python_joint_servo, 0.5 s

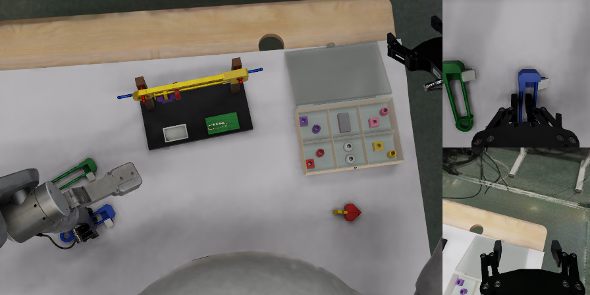R joints -1 9 25 -117 -26 51 62, 468 -326 246, 80 24 -55, 29 -96 0, 69. L joints -78 64 128 -118 -59 45 1, 243 244 36, 5 -11 -99, -90 -43 0, 11. Camera 133 11 1190, 19 -2 -98, -8 -100 0
right.servo_j([-0.012, 0.152, 0.444, -2.036, -0.445, 0.898, 1.083])
right.gripper.move(0.069)
left.servo_j([-1.365, 1.123, 2.240, -2.052, -1.038, 0.791, 0.018])
left.gripper.move(0.011)

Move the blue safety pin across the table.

left.servo_j([-1.349, 1.105, 2.237, -2.034, -1.046, 0.781, 0.028])
left.gripper.move(0.000)
